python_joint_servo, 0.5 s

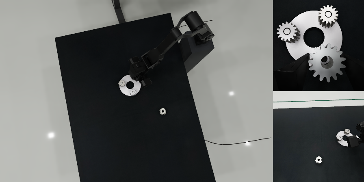R joints 16 123 61 -1 1 2, 424 118 69, 44 11 -89, 24 -97 0, 46. Camera 485 378 1185, -4 -15 -99, -97 23 0
arm.servo_j([0.278, 2.149, 1.071, -0.025, 0.014, 0.027])
arm.gripper.move(0.046)

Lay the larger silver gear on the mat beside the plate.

arm.servo_j([0.270, 2.135, 1.069, -0.026, 0.014, 0.028])
arm.gripper.move(0.000)
